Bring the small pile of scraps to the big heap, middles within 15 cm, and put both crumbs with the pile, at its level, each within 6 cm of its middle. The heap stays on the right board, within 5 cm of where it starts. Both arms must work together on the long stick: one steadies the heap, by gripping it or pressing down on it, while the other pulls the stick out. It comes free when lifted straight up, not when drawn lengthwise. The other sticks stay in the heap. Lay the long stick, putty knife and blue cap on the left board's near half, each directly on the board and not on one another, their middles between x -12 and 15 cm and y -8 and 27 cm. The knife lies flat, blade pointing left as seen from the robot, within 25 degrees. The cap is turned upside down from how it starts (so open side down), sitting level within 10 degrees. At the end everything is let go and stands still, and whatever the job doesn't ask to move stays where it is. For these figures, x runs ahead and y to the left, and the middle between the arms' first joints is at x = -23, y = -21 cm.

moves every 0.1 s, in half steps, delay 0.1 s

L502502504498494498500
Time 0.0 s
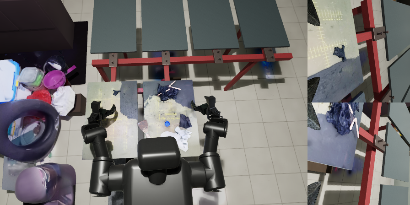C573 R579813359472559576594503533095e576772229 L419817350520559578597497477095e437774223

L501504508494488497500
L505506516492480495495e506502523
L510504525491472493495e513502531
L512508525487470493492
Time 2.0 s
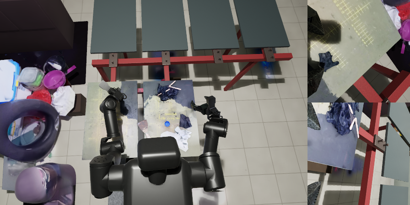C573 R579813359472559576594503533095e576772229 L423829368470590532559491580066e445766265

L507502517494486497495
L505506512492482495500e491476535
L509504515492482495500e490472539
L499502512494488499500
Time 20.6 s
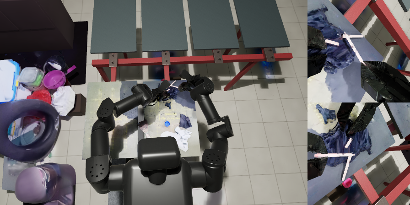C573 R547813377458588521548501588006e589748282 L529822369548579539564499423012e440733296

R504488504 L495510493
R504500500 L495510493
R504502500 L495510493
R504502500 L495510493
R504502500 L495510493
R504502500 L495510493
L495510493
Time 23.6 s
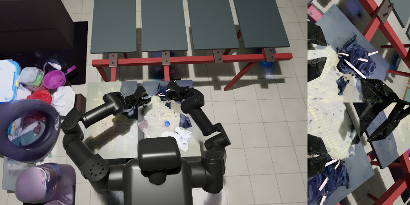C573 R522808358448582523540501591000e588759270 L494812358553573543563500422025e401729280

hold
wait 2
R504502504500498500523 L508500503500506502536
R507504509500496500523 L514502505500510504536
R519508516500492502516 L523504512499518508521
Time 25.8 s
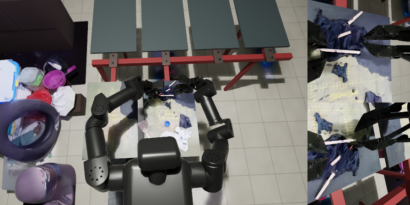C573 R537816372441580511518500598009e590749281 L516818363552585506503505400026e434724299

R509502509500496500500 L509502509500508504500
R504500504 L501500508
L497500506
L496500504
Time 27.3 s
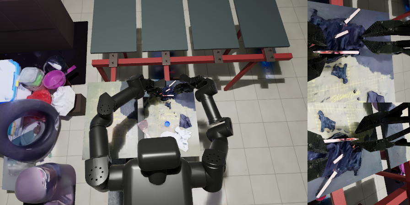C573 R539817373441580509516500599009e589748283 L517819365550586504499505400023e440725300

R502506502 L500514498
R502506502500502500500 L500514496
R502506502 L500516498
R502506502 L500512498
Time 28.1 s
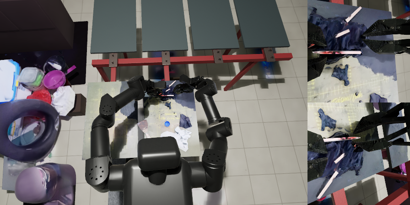C573 R539819373441580509516500599009e588748284 L517823365550586504498506400023e442727299

R502508502
R502508502 Le498512496
R500508502 Le499512494
R502508502 L504500496
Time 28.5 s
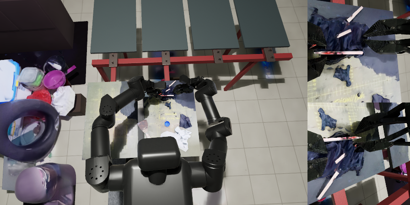C573 R539821373440580509516501599009e587748284 L517824365549587505498506400023e442728299

R502510500
R502510500
R500500500 L500500500
R500500500
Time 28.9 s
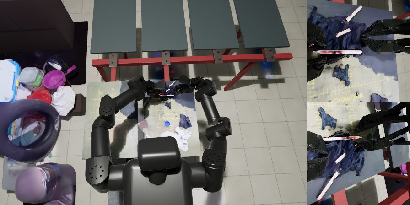C573 R539821374440580509516500599008e587748284 L517824365550586504498506400023e442729298

hold
R502504498
R506508499
R510514499
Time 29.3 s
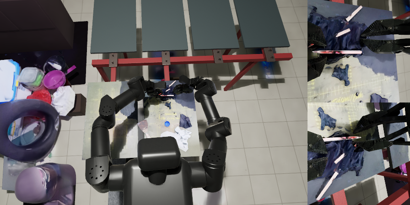C573 R538821373440580510516500599008e587748284 L518824365550586504498506400023e442729298

R510512499
R510510499
R508510499
R508510499
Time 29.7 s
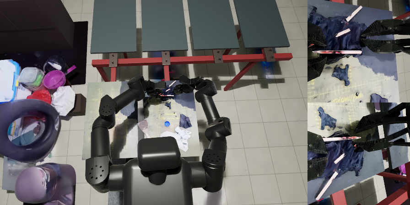C573 R538821374440579510515500599008e587748284 L517824365550587504498506400023e442729298

R508510499
R508510499
R508510499
R508510499
R508510499
R508510499 L500504500
R508510499 L500508500
R508510499 L498512500
R508510499 L500512500
R508510499 L500510498500500500477
R508510499 L500508498500500500478
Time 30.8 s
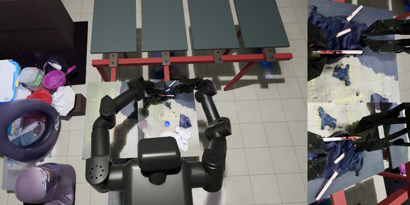C573 R538821374440579510515500599008e587748284 L517825365550586504498506400019e442729298

R508508499 L501510494500500500485
R508508499 L503510490498500502495
R508508499 L503510490498500502495
R508508499 L501510490498502502495
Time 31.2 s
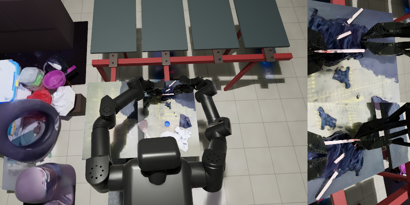C573 R538821374440579510515500599008e587748284 L517825366550586505499507400006e442730298

R506508499 L501502490
R506508499 L503494490
R508508499 L499478490
R508510499 L495462493
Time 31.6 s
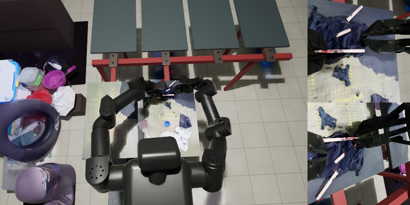C573 R538821374440579510516500599007e587748284 L518824364550587504498505400006e441729298

R506510499 L482450498
R506510499 L478446498e448480499
R508510499 L486462501e466492497
R508510499 L500484502
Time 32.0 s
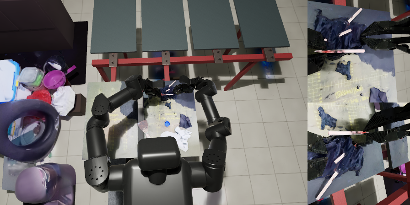C573 R538821374440579510515500599007e587748284 L514816363549587504498505400006e434725299

R508508499 L504498498
R508508499
R506510499
R506510499
R508510499
R508510499
R510498499 L490500495
R510486499 L479498488
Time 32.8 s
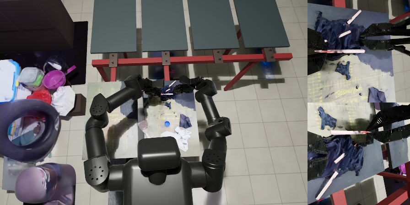C573 R538821374440579510516500599007e587748284 L514815363550587504498506400006e432725298

R509472487 L456498478
R502458476500502500500 L443498469
R496472459498506498508 L435500462
R489488447498508496508 L435500460
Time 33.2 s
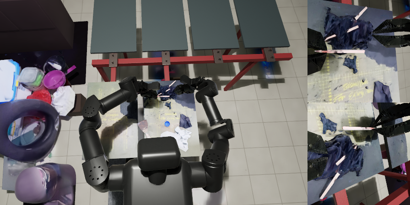C573 R540816371442581510519501598008e591750280 L506814358550586504498506400006e423724295

R485496442498508496506 L439502460
R486500436499508494513 L439506460500500502496
R484504430499510494512 L441508459498500504496
R479508424499510494509 L439510458e449506463
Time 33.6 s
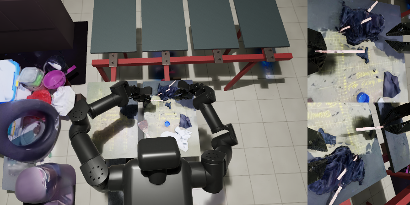C573 R537815359446583513526501597020e596754270 L494815350550587503498505400006e410723290

R486506451 L462506477e468508475
R486508451498504498511 L464510471498498502496
R489510443498510496510 L457510464500500504496
R482514426496510496508 L441514459497500506496
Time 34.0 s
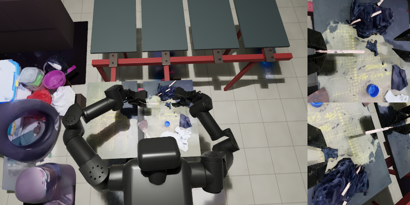C573 R535817348450585516532501595030e598757262 L485816344548588503498505400006e403723285

R488508453498506498500 L462512473
R488510453498504498509 L462510471
R489516441499508494508 L451512462500502504496
R482520428497510494506 L438518456497500506496
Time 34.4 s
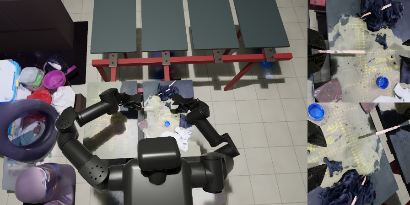C573 R533819338454587518538501592039e598760255 L476818338546589503497504400006e396722279

R480518430496508496509 L444516455
R481516438496508498507 L442514455498500504496e464500453
R485516442496508498505 L442516455497500506496
R485512448498506498507 L446514455
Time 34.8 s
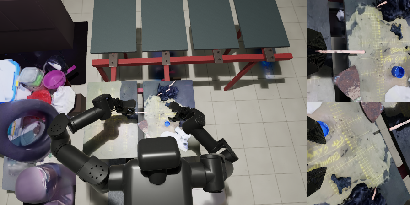C573 R531823326459589520545501589048e597763247 L464821330543590501497503400006e389720271

R486510453498504498505 L442512455498500504495
R486510457498504498500 L440516452495500506496
R489510465498504498500 L444516453
R489508467498504500500 L442518453498500504496
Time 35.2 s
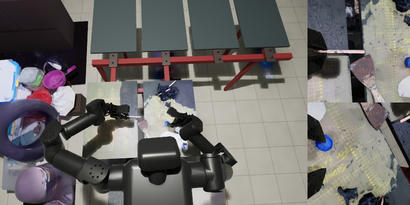C573 R529826317462590520549500587053e595765241 L453823322541591501497502400006e383719263

R492504475e484510474 L446518457
R492504479498502500500e482510478 L455526460498500504496
R490504481 L455538462
R493500489 L470544473
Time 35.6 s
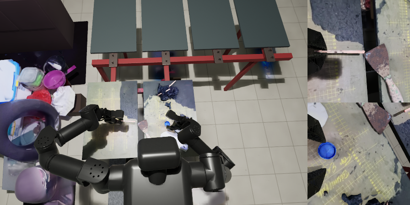C573 R529827313464591521551501586053e593766237 L444827314539592500496502400006e380717256

R497498494 L479546486
L495534493
L497522494
Re489506491 L498512498498500502520
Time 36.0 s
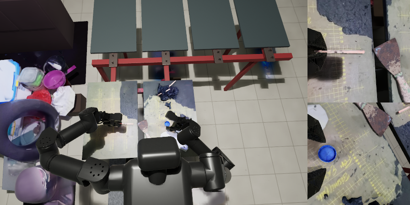C573 R528827312464591520551501586053e593766236 L440834312538592500497501400006e380719255

Re487506491 L496508498498500502520
R494502497 L498504498500500502516e501510494
L496504498500500500507e499508492
L500488498498500498507
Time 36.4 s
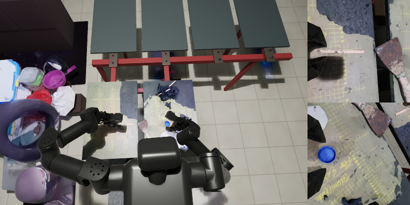C573 R528827311463591520550501586053e592767235 L441835312537593499496501400023e380720255

L496474498498500500506
L498460502502500502514
L502456502502500500511
L501460506502500498508
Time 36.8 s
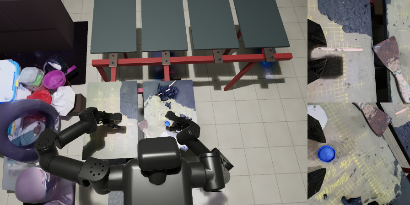C573 R528827312463591520550501586053e591767235 L440830310537593498496499400033e379718254

Re485506489 L497468506
Re483506486 L498482504
R496502496 L500484504500500500508
L500482502500500500507
